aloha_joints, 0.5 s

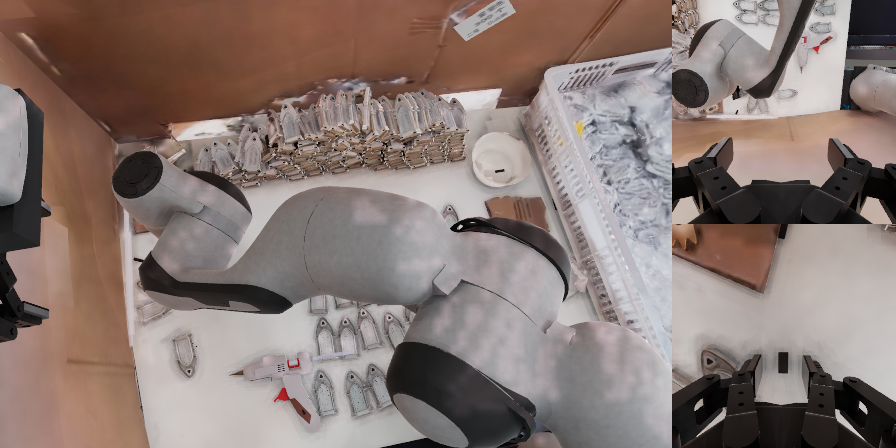R joints 33 54 17 -79 -18 130 -9, 505 243 21, -1 0 -100, 33 -94 0, 36. L joints 0 -32 -1 -117 0 83 44, 358 274 511, -4 2 -100, -100 0 4, 85. Camera 215 44 901, 31 -6 -95, -19 -98 0
[0.004, -0.553, -0.021, -2.040, 0.005, 1.448, 0.770, 1.00, 0.567, 0.943, 0.305, -1.378, -0.310, 2.261, -0.164, 0.43]

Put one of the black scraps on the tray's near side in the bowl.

[0.004, -0.553, -0.021, -2.040, 0.005, 1.448, 0.770, 1.00, 0.588, 1.001, 0.294, -1.311, -0.324, 2.263, -0.163, 0.00]
